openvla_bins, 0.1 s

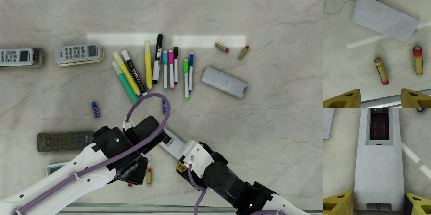R 68 129 823, -56 -34 75, 64 -76 14, 44. L -82 155 772, 0 34 94, 96 25 -10, 35. Camera 847, -1 -20 -98

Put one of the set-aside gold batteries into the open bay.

128 128 128 128 128 128 93 131 127 131 130 129 125 93
